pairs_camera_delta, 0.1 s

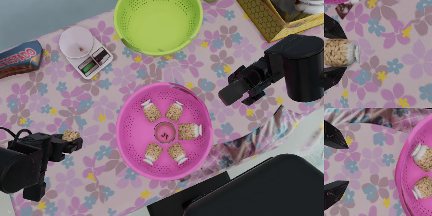R 265 -56 822, 0 18 98, -55 -82 15, 65. L -311 108 809, 5 -5 100, -98 -20 4, 53. Camera 951, 0 -18 -98

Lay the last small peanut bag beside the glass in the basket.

R: position x=+2 y=-2 z=-1 rotation rx=+0.4 ry=+0.0 rz=+1.1 grip=+1 | L: position x=+0 y=+0 z=+0 grip=-13
